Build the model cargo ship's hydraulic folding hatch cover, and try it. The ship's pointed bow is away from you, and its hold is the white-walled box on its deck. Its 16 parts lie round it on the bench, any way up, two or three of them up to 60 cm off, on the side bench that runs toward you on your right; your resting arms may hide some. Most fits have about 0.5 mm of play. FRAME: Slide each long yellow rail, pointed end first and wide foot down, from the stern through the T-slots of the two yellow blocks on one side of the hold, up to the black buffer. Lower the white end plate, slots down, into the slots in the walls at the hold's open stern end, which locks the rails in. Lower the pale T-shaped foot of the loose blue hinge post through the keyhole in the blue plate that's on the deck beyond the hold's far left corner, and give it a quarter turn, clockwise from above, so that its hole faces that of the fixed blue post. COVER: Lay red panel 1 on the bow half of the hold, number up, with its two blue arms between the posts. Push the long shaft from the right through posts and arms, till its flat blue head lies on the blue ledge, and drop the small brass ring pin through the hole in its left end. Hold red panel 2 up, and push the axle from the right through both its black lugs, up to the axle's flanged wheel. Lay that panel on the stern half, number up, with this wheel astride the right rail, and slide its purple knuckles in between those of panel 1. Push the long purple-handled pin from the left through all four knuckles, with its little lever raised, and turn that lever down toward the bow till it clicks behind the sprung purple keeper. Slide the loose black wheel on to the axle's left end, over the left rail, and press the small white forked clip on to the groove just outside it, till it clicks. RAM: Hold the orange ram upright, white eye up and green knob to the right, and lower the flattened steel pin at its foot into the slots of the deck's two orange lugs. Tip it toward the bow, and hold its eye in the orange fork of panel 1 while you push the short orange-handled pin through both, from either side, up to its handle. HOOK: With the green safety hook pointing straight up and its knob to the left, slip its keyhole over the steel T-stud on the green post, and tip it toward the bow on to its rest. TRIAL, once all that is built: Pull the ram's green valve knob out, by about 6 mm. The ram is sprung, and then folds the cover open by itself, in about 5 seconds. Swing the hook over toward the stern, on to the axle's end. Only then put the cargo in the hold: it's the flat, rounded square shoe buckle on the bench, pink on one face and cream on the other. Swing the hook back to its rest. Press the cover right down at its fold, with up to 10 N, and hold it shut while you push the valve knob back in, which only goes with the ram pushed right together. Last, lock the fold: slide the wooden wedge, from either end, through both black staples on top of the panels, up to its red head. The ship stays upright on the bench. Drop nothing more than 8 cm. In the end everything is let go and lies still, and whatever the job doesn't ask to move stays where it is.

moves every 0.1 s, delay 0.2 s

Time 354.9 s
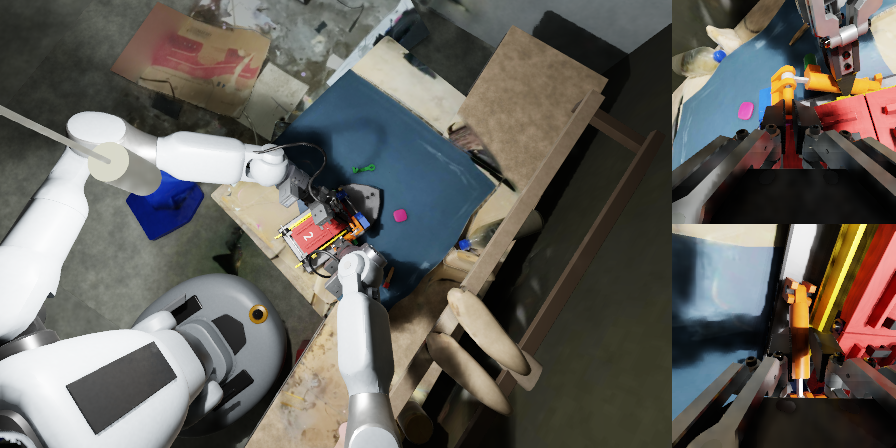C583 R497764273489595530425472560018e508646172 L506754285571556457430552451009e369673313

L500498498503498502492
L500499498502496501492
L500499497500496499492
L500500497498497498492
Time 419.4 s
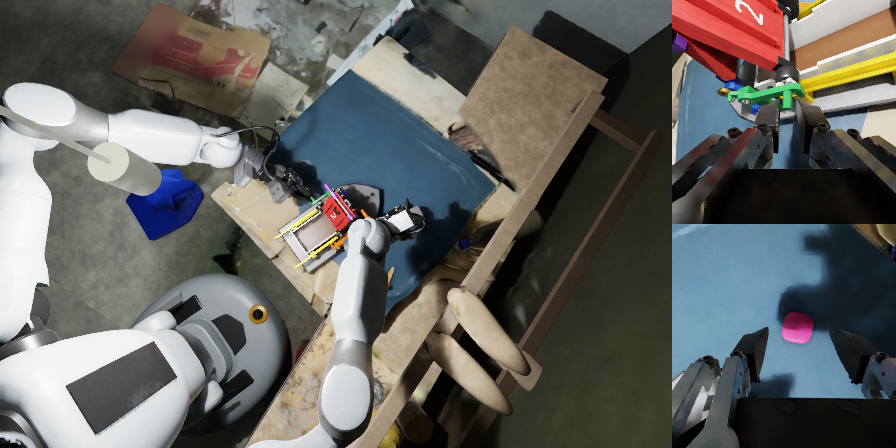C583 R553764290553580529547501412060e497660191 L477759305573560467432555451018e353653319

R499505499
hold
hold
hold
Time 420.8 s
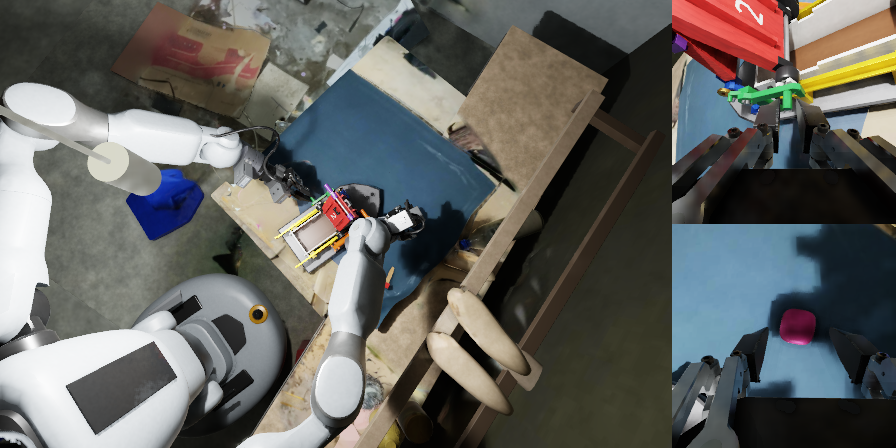C583 R555770291553580527546500411060e493666194 L477759305573560467432555451018e353653319

R501507500
R502506502
R502506501500501500500
R503506500
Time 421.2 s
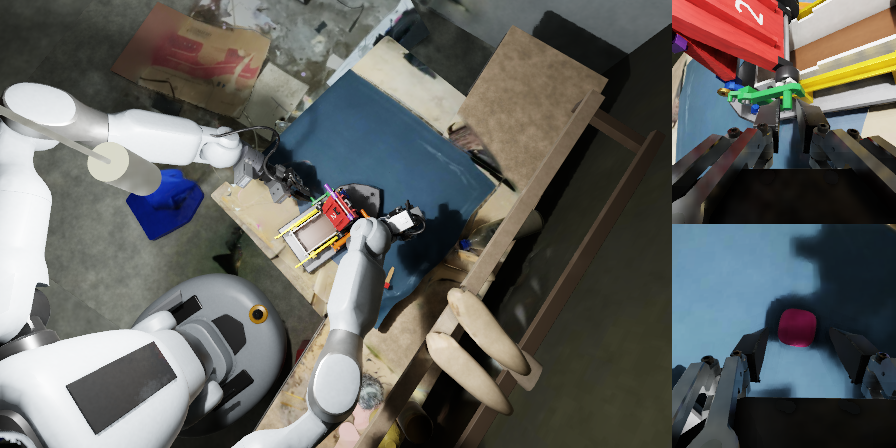C583 R556772291553580527546500411060e491669195 L477759305573560467432555451018e353653319

R504506501
R505505501
R503506500
R502506499
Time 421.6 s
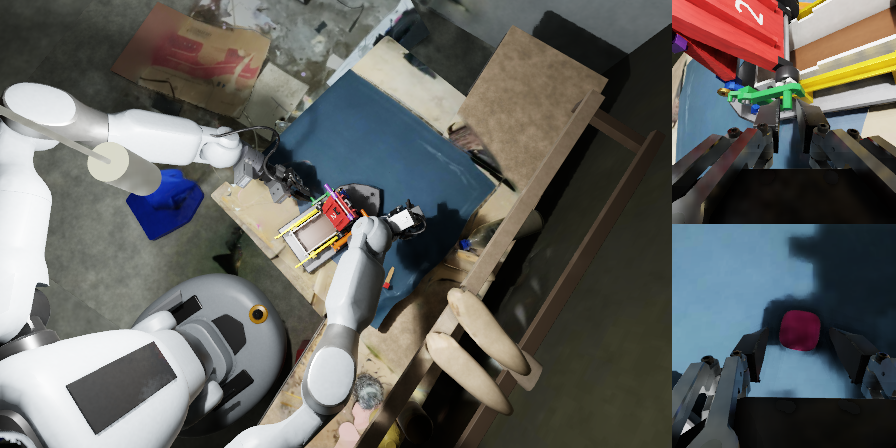C583 R557774292553580527545500411060e488671197 L477759305573560467432555451018e353653319

R500507499
R499507500
R498506500501501501460
R500500500500500500460
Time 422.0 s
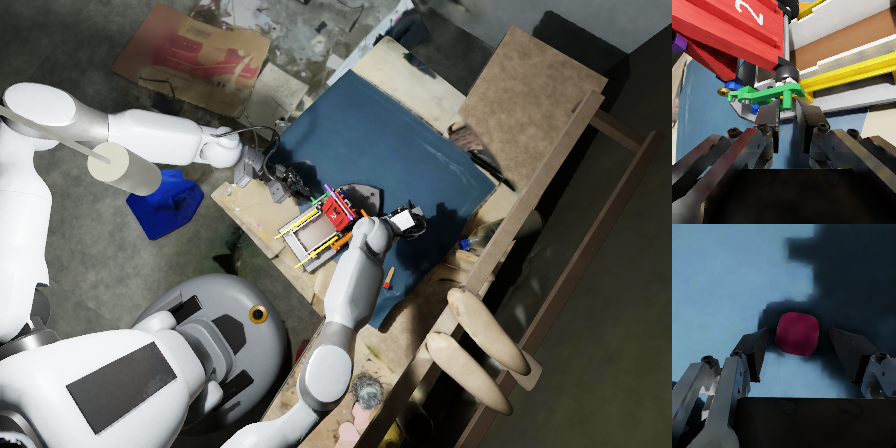C583 R558776292554579527546499411060e486673197 L477759305573560467432555451018e353653319

R500500500500500500460
R499501500500500500462
R499501500500500500462
R499491500500500500462
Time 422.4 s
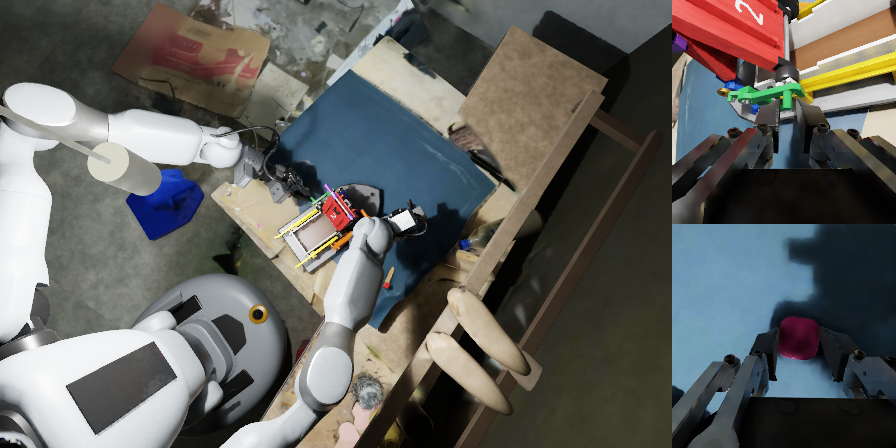C583 R559775292555579527545499411039e487674197 L477759305573560467432555451018e353653319

R499481500
R491473492499494501490
R480473484498488501490
R473479479498486502490
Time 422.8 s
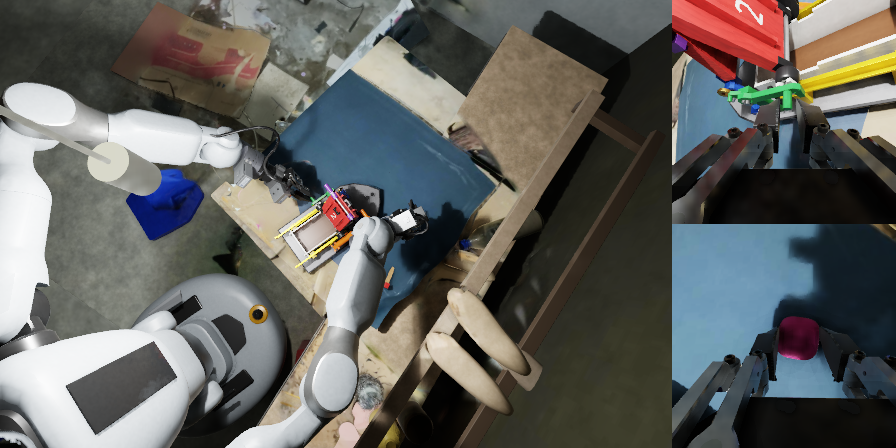C583 R558769290554580527547498412039e492671190 L477759305573560467432555451018e353653319

R468485481497485502490
R471487482497486501490
R472488481497486501490
R470488481497485502490
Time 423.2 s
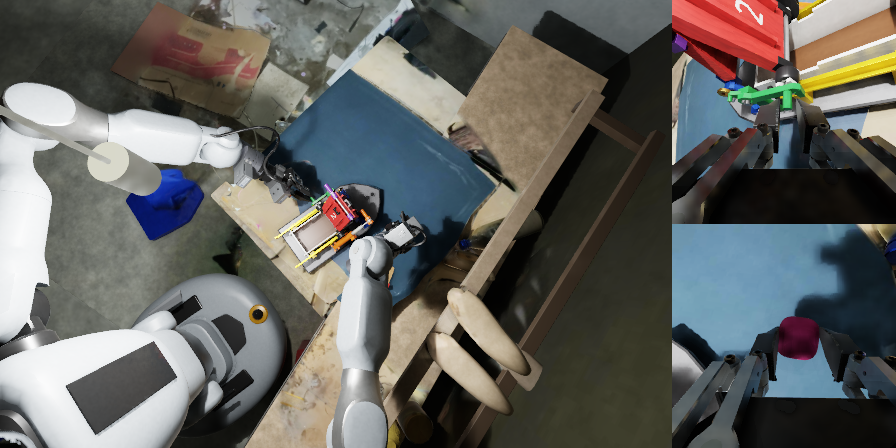C583 R549763280547582533563495422039e503665173 L477759305573560467432555451018e353653319

R474490484498487502490
R473490485497487501490
R468490484496486501490
R473492489497488501490
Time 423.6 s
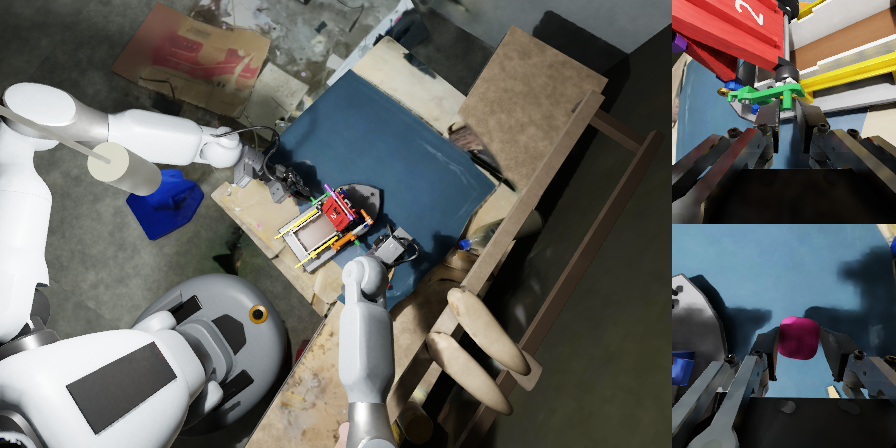C583 R539759272539584537576493435039e508659162 L477759305573560467432555451018e353653319

R472493490497487501490e507475492
R467492488497485502490e507469493
R475493490497488501490
R474495490497488501490
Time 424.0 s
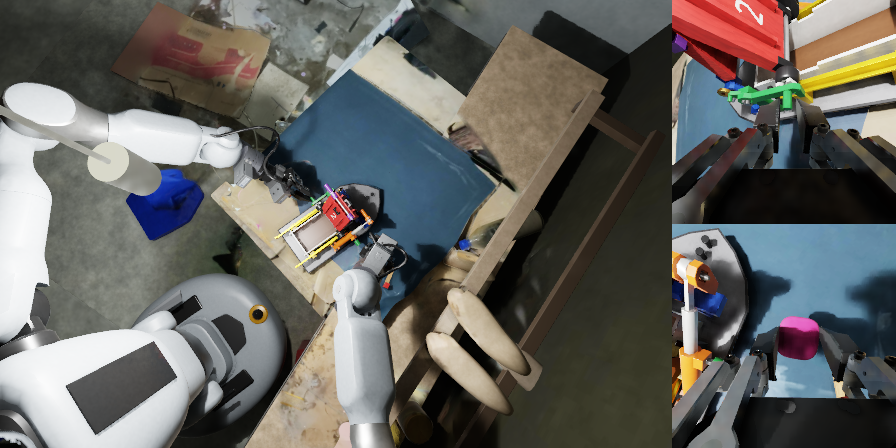C583 R527755268530587540587492452039e510652157 L477759305573560467432555451018e353653319

R467494490496486501490
R473495491497489501490e502474503
R471495494497488501490e502468508
R469494492496484501490
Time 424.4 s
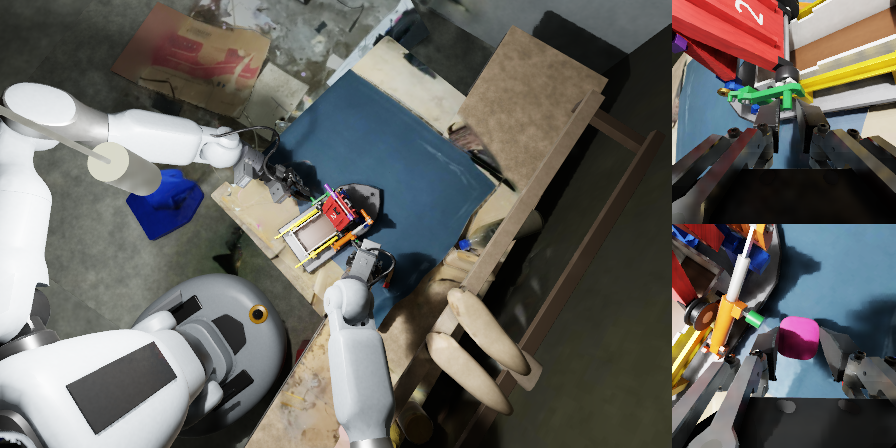C583 R516754265521589540594492467039e512644156 L477759305573560467432555451018e353653319

R475496494497488501490
R476497498497489501490e498475514
R468497500496484501490e496468524
R466495506495481501490
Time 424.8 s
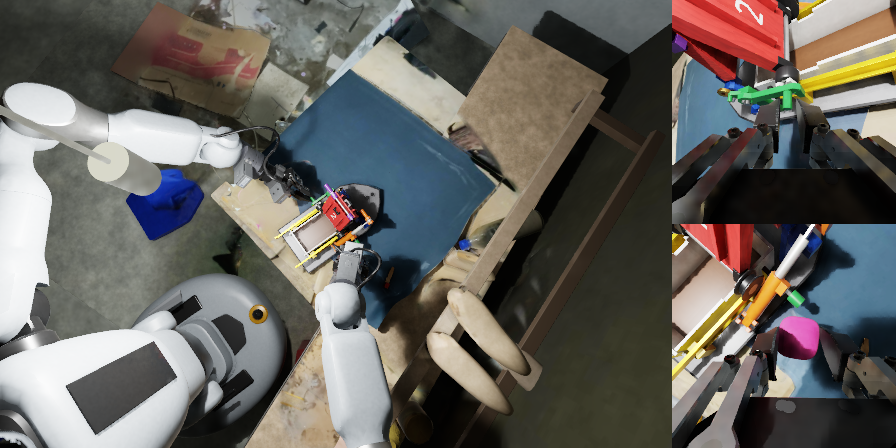C583 R505752263513591539599492485039e512635160 L477759305573560467432555451018e353653319

R468498508494482501490
R470499514495482501490e487476539
R471499518496482501490e483473544
R476499520495482500490
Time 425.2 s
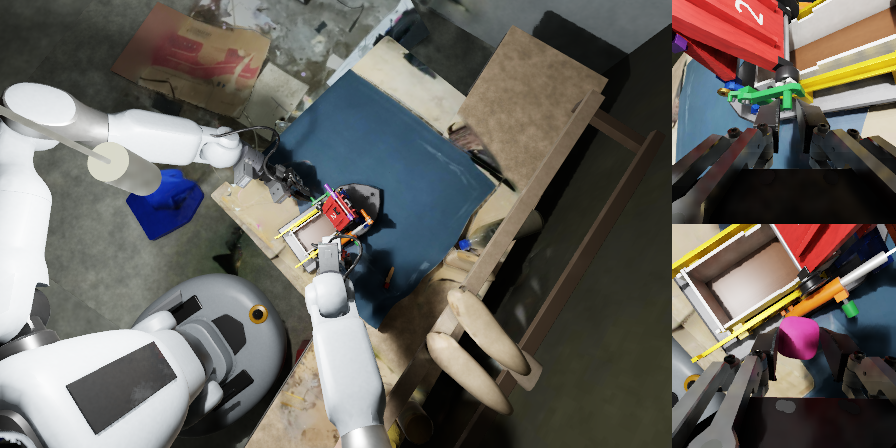C583 R489751267500594534599495514039e508626171 L477759305573560467432555451018e353653319

R479500519496484501490
R488500514498490500490
R492503511498493500490e486492524
R489505510497493500490e485494525
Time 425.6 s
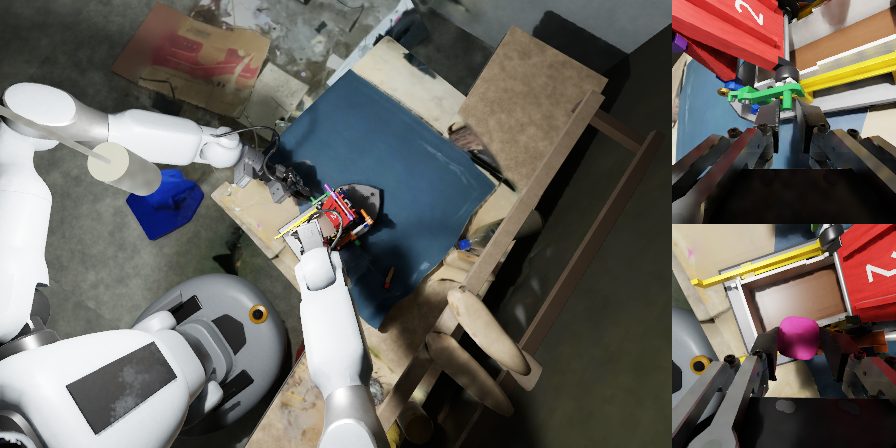C583 R480751274492595529593497536039e502620186 L477759305573560467432555451018e353653319

R491505511498493500490
R494504508499495500490
R497506506
R498507504
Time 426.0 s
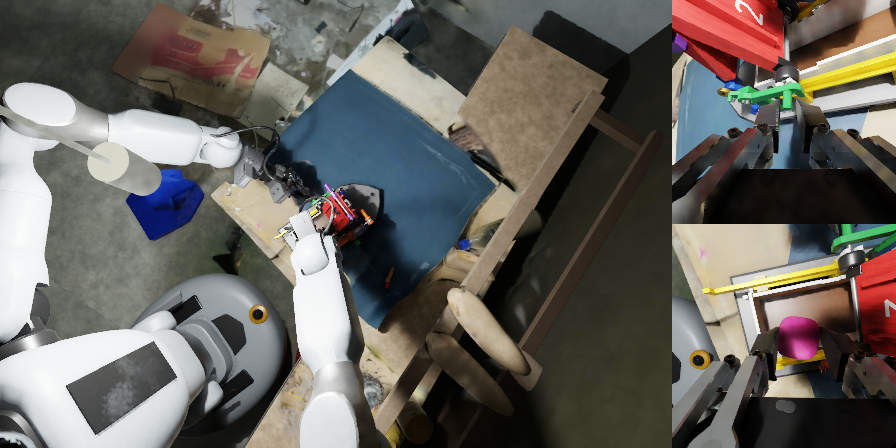C583 R475753278489596525590499544039e498620193 L477759305573560467432555451018e353653319

R499508503
R499508503
R499507503
R499507503
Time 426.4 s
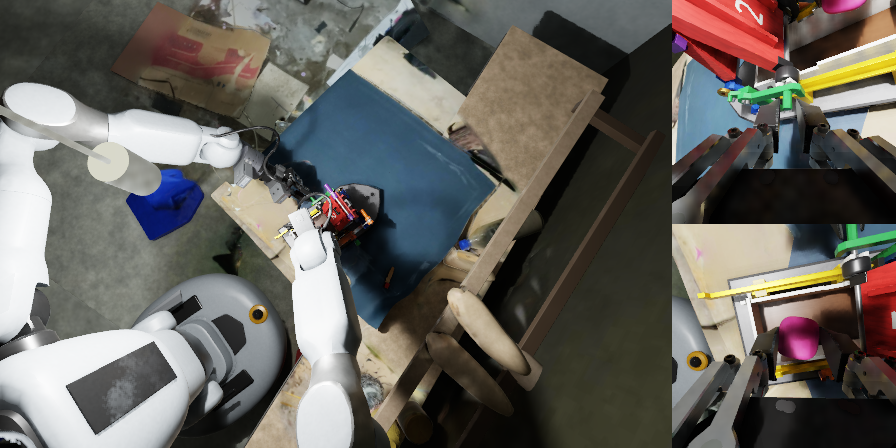C583 R475756280489596525589499545039e497622195 L477759305573560467432555451018e353653319

R499505502
R499502500
hold
hold
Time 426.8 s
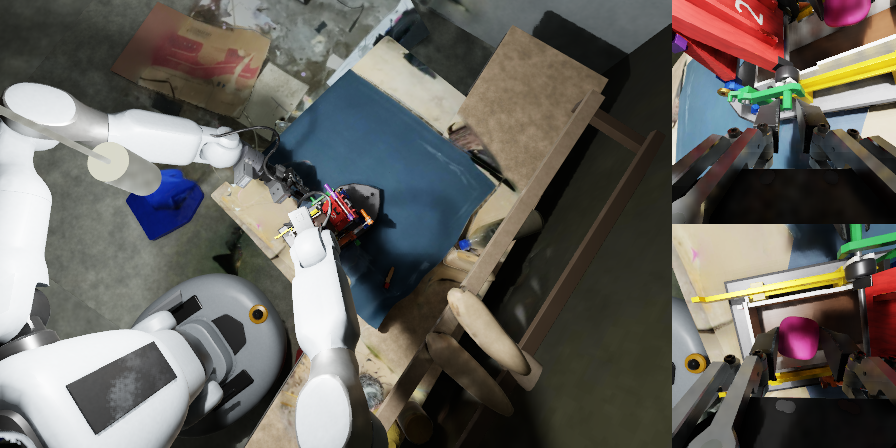C583 R475758281489596525589499545039e497623196 L477759305573560467432555451018e353653319

hold
R500503500
R500506500
R500507500
R500507500
R500507500
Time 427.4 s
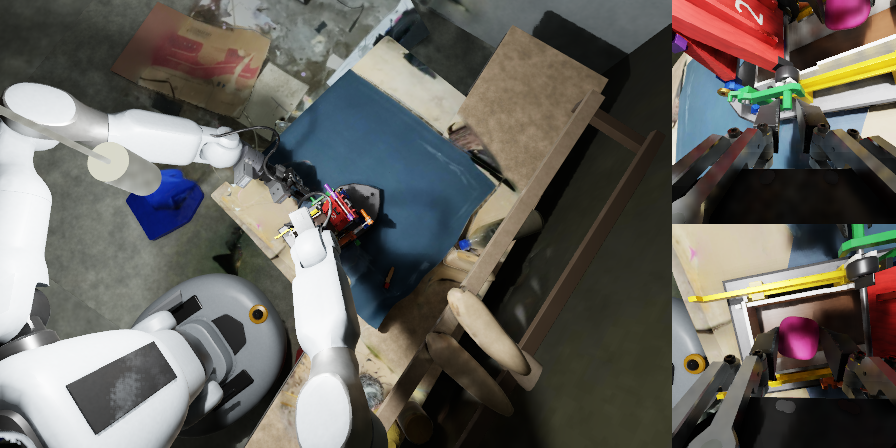C583 R475759281489596525589499545039e497624197 L477759305573560467432555451018e353653319

R500506500
R500506500
R500507501e502510498
R500507500e503511498
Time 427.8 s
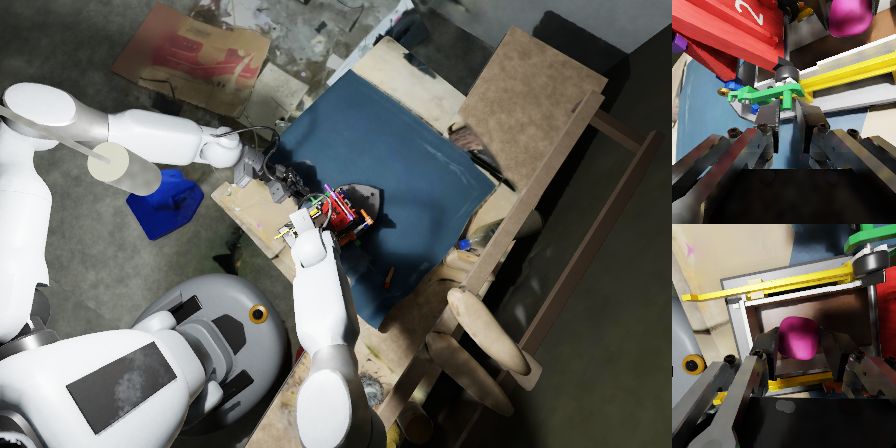C583 R474762281489596525589499545039e497626197 L477759305573560467432555451018e353653319

R500506500
R502506501
R501506501
R500507501
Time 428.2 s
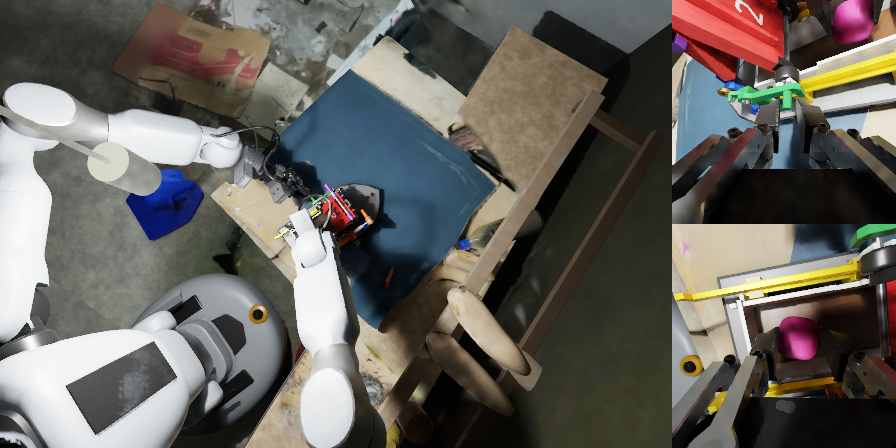C583 R475764281489596525589499545039e497629197 L477759305573560467432555451018e353653319

R500507500
R501506500
R501506501
R500507501
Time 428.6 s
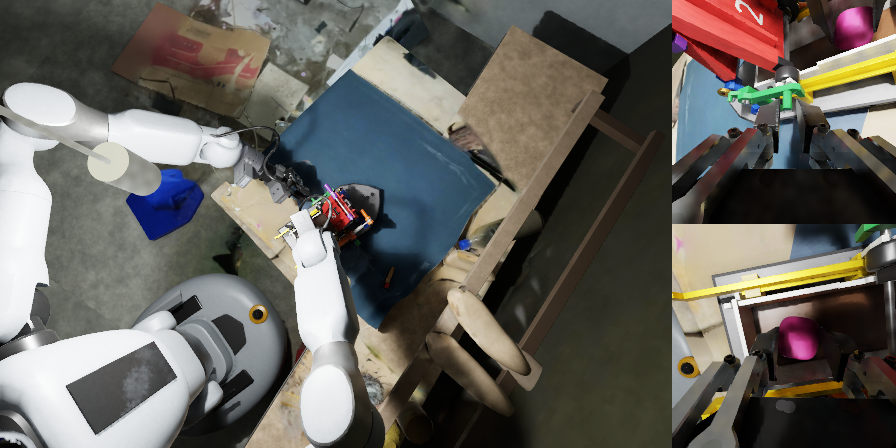C583 R474767281489596524589499545039e497631197 L477759305573560467432555451018e353653319

R500507500e502510498
R501507500e502510497
R501506500
R500505500
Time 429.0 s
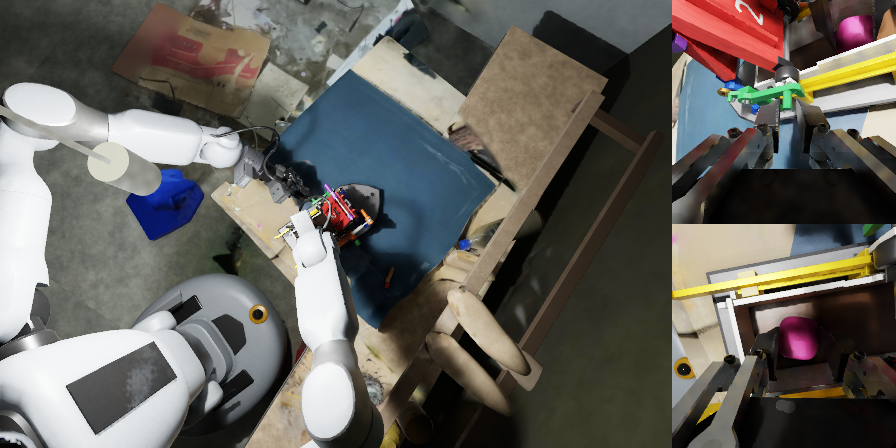C583 R474769281489596525589499545039e497634197 L477759305573560467432555451018e353653319

R500505501
R500503501
R500500500
hold
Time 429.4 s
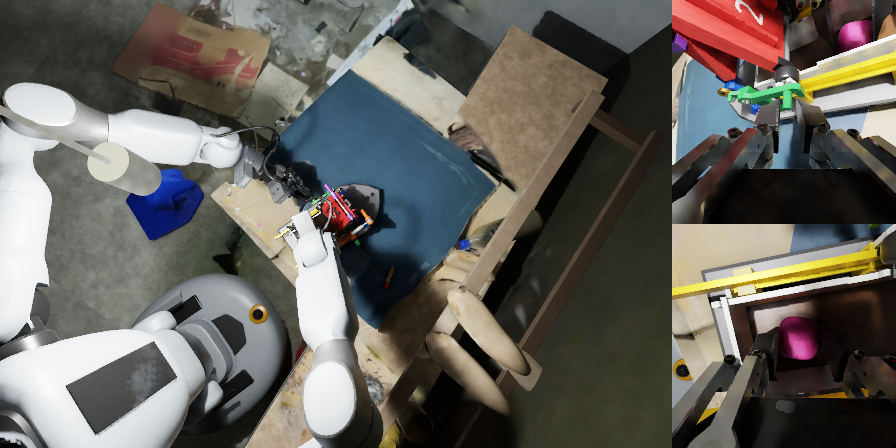C583 R475771281489596525589499545039e497635197 L477759305573560467432555451018e353653319

hold
hold
R500500500500500500514
R500500500500500500507
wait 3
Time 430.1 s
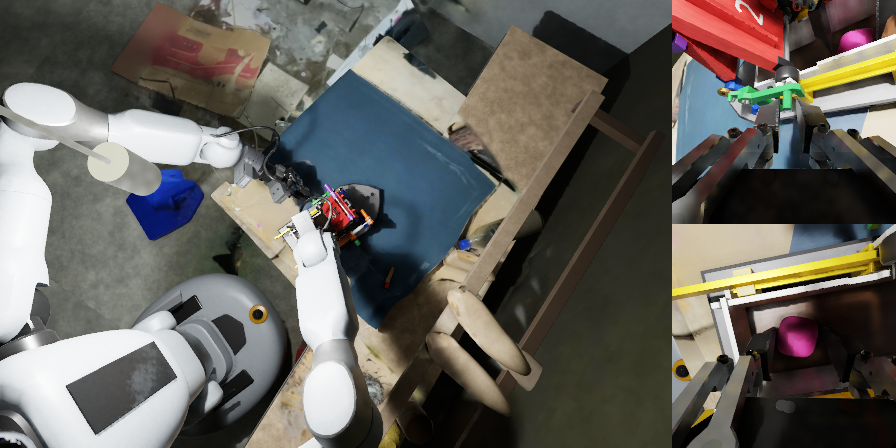C583 R475771281489596525589499545046e497635197 L477759305573560467432555451018e353653319

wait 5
R501488497
R503475494
R504467494
R502467493
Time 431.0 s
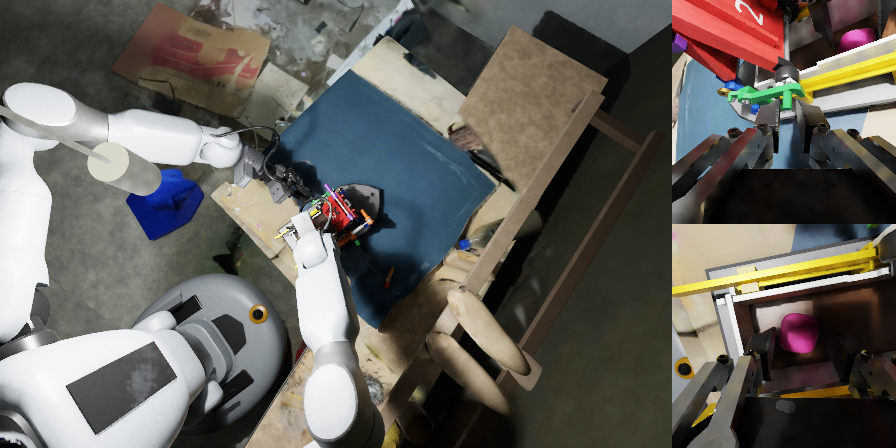C583 R475766279489596525589499545046e498632195 L477759305573560467432555451018e353653319

R510465491501497498480
R520461489503495496480
R529471488503495495487
R531484487503496496500e502477485
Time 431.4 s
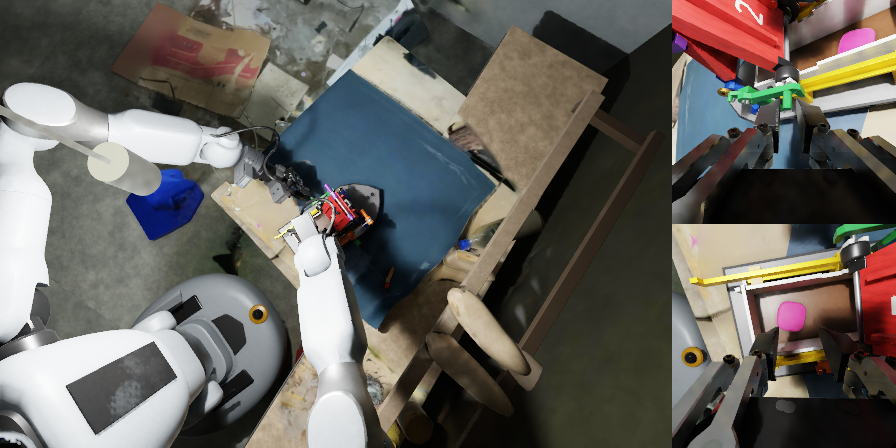C583 R480752276491596526588495548030e500621189 L477759305573560467432555451018e353653319

R531491487502496497500e501482487
R535493487502496496500
R533496489502497496500
R529498490502497497500
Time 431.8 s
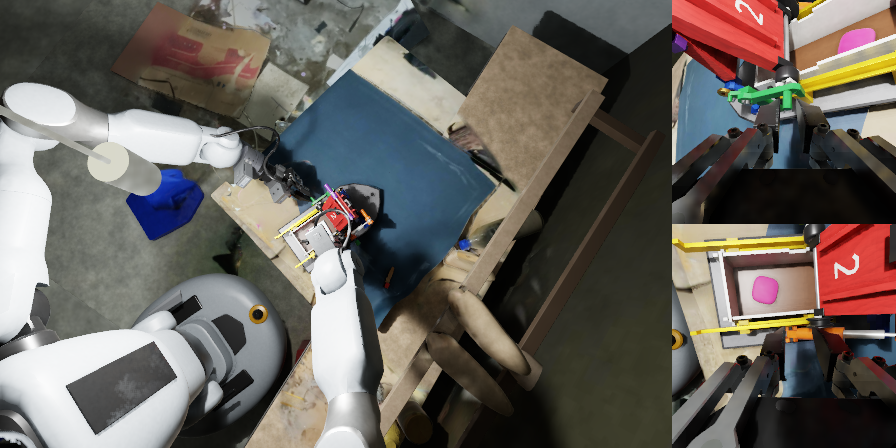C583 R493746272494595530584488553027e502613182 L477759305573560467432555451018e353653319

R523498494502497497500
R519503497501499497500
R513507500501499498500
R510508500501498499500
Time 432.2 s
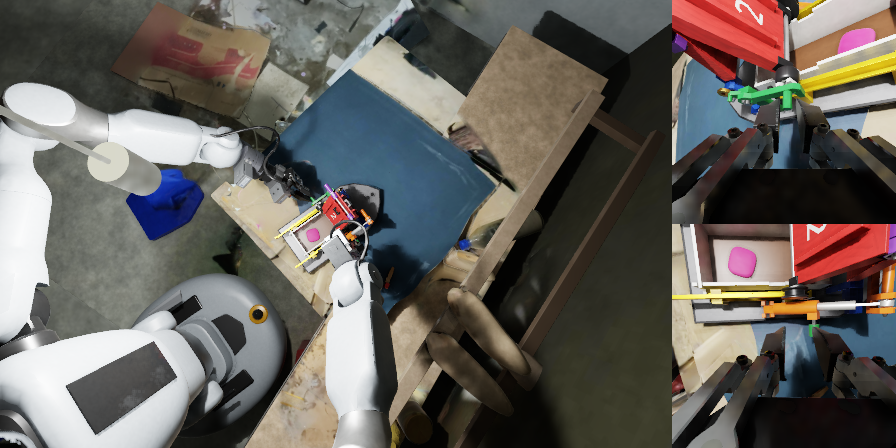C583 R503746269498595532581483556027e503612178 L477759305573560467432555451018e353653319

R508507500e505511495
R508506500501499499500e505511494
R506505501
R506504502
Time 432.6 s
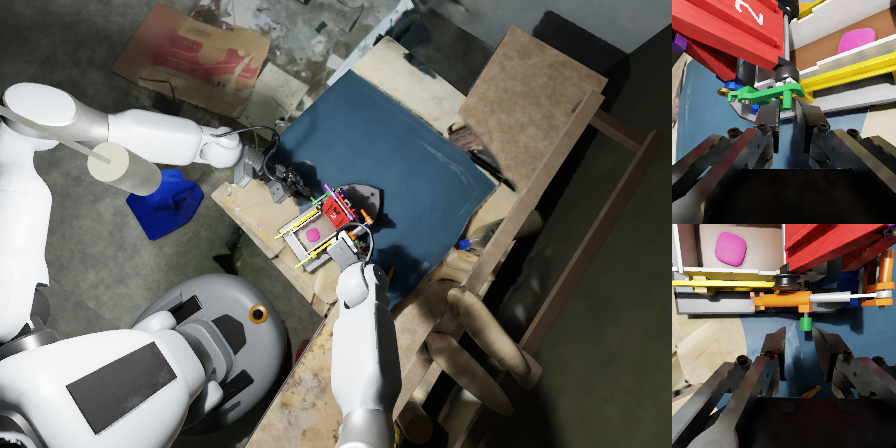C583 R506749269498594533579481558027e504614178 L477759305573560467432555451018e353653319

R507505501501499499500
R505505500
R502503500
R502500501e502504497
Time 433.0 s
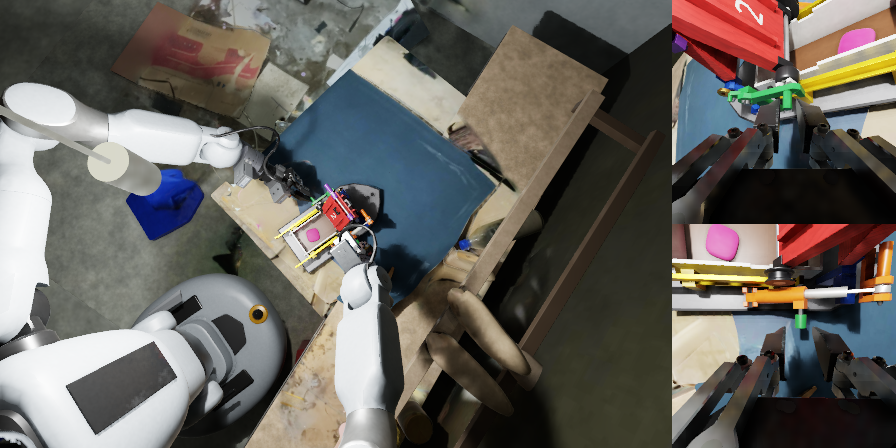C583 R508751269498594534578480559027e505616177 L477759305573560467432555451018e353653319

Re502504497
hold
hold
hold
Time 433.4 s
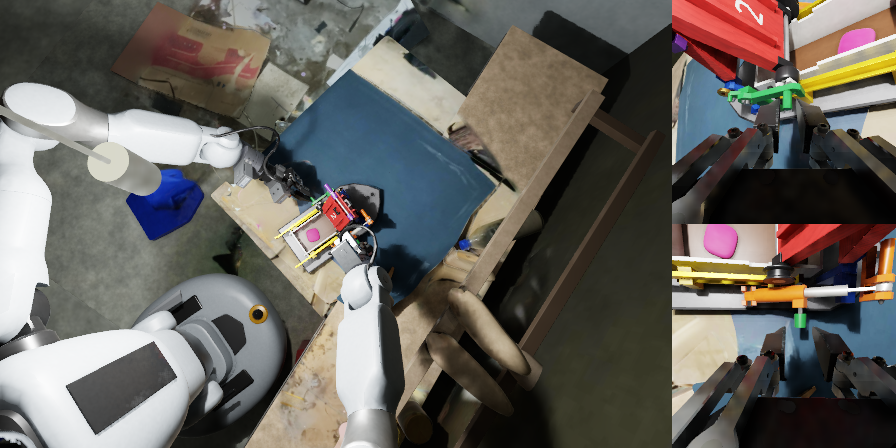C583 R508751269499594535578480559027e506617177 L477759305573560467432555451018e353653319

hold
L500499500500500500495
L500498500500500500495
L501498500500500500495
L501499500500500500495
L501499500500500499495
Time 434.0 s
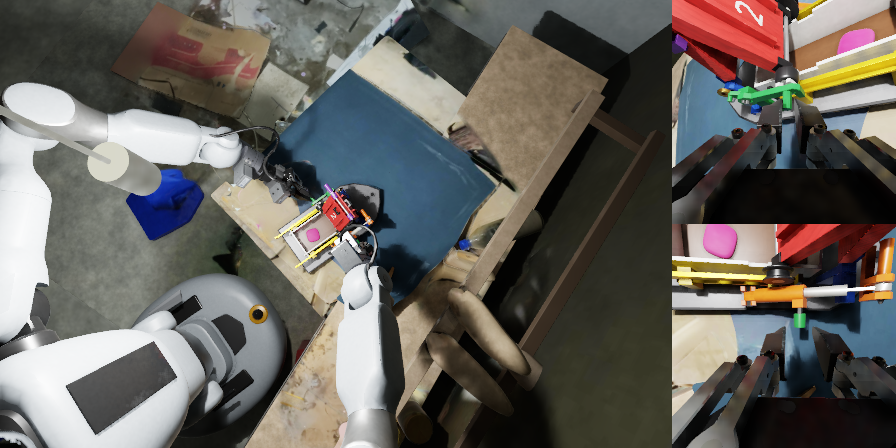C583 R508751269499594534579480558027e506618177 L477758305573560467432555451013e353653319

L501499500500500499495
L500500500500500500495
L500500500500500500495
L500500500500500500495
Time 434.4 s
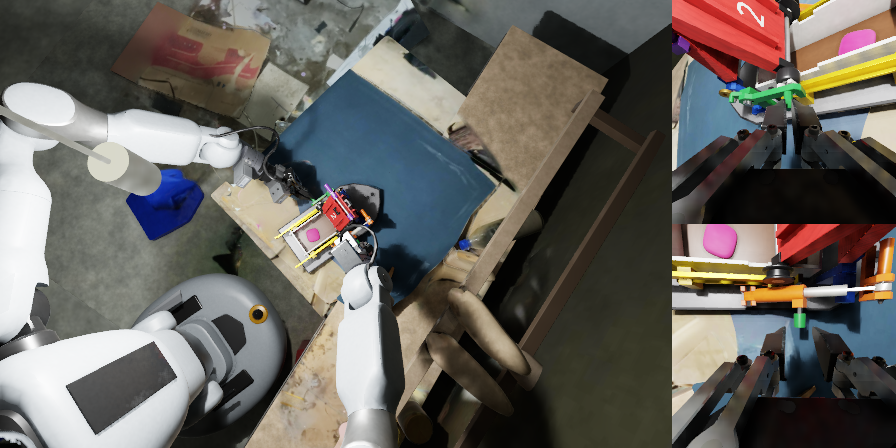C583 R508751269499594534579480558027e506618177 L477758305573560467433555451008e353653319

L500497500500500500508
L500494500
L501492500
L501492500
L502492500
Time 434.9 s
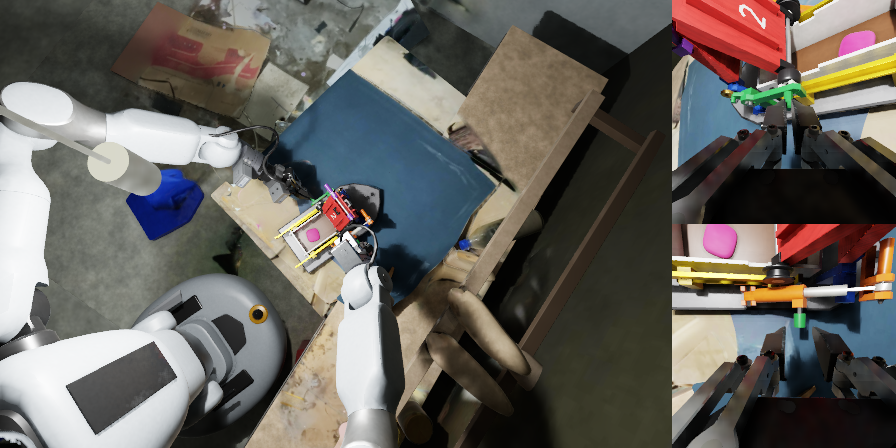C583 R508751269499594534579480558027e506618177 L477757305573560467433555451008e352653319

L502492500
L502492501
L503491501
L503492501
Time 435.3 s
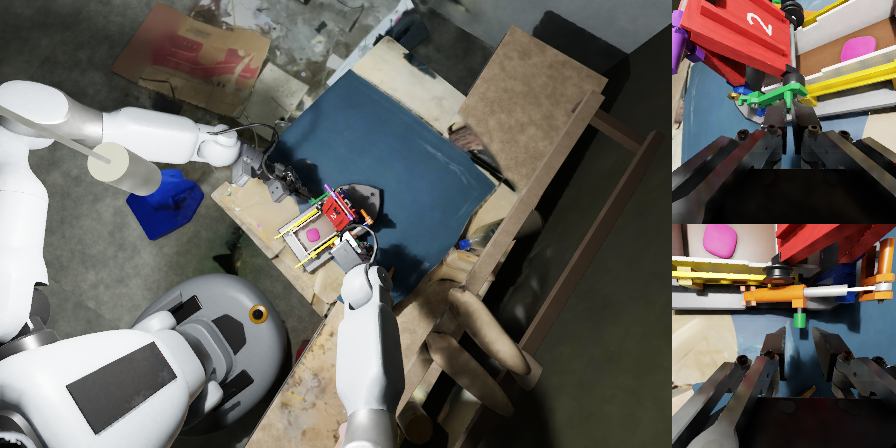C583 R508751269499594534579480558027e506618177 L477755305573560467432555451008e351652319

L504491502
L504490503
L505491503
L505491503
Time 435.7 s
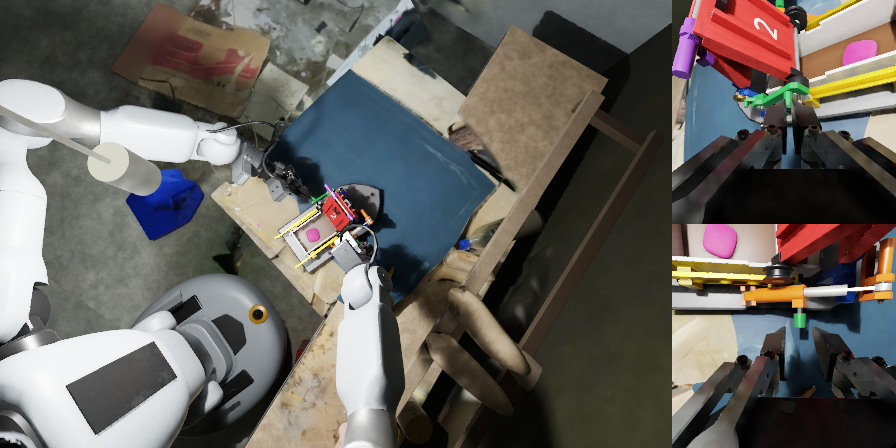C583 R508751269499594534579480558027e506618177 L478752305572561467432555451008e351651319

L506490504
L506490504
L507491504500500499508
L507491505
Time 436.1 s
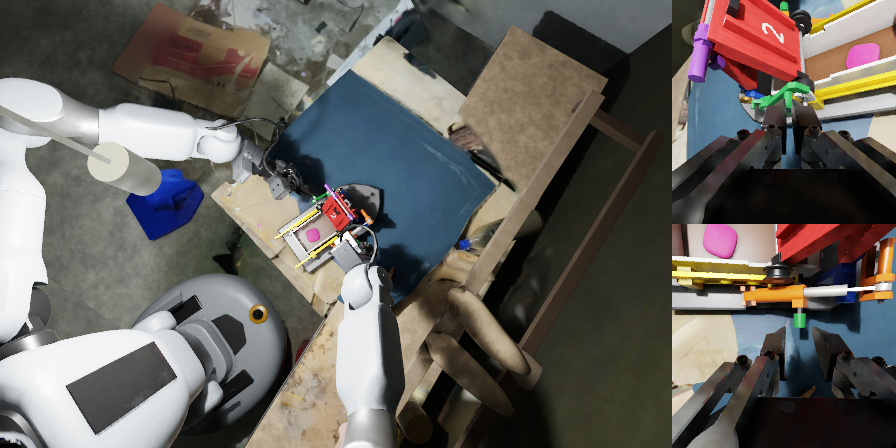C583 R508751269499594534579480558027e506618177 L478750306572561467432555451008e351650319

L507492505
L508493505
L508494504
L507494504
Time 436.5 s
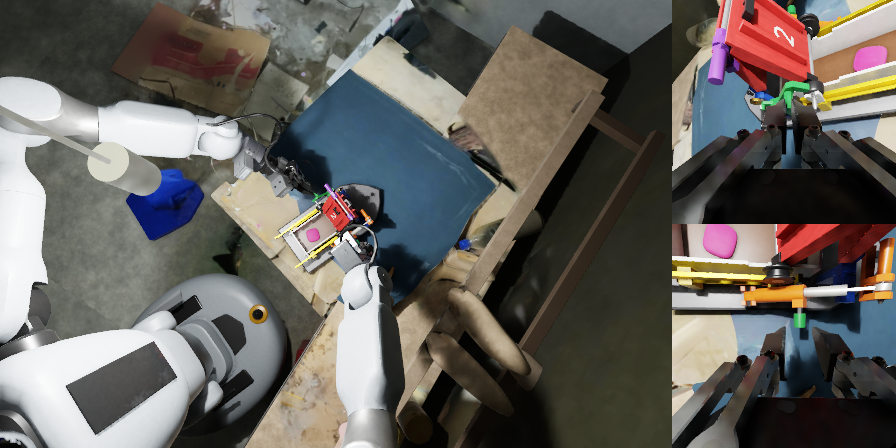C583 R508751269499594534579480558027e506618177 L480748307573560467432555451008e351649319

L507495504
L508496504
L508496504
L500500500
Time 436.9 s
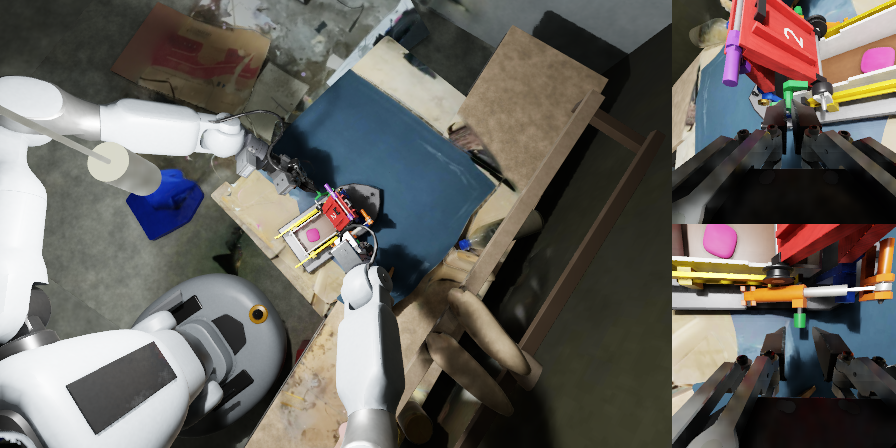C583 R508751269499594534579480558027e506618177 L482746308573560467432555451008e352649319

L500500500
hold
hold
hold
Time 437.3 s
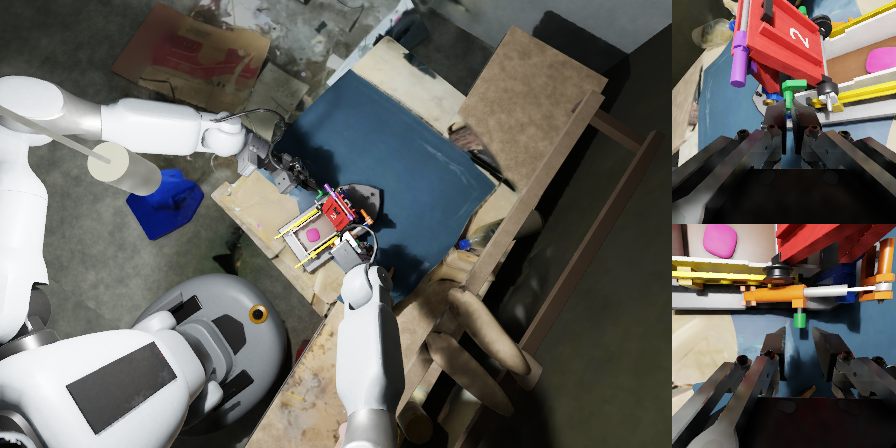C583 R508751269499594534579480558027e506618177 L483746308573560467433555451008e353649320

L503499502
L505498503
L506498503
L507498504
L507498504
L500500500
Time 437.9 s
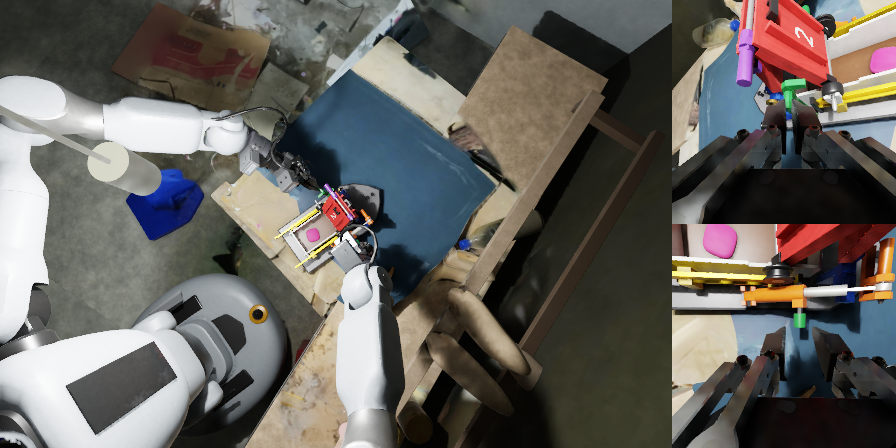C583 R508751269499594534579480558027e506618177 L485745309573560467432555451008e354649320

L500500500
hold
hold
hold
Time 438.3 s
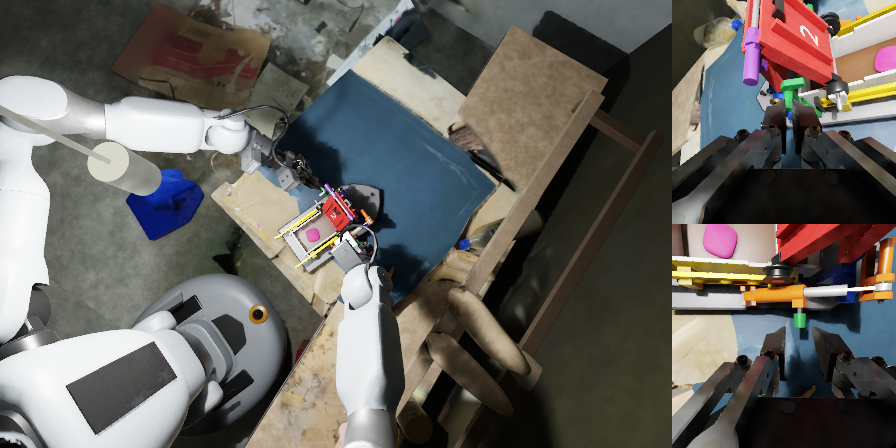C583 R508751269499594534579480558027e506618177 L485745310573560467432555451008e355649320

hold
L503499501
L505498503
L504498503
L505499504
L506499504
L505499504
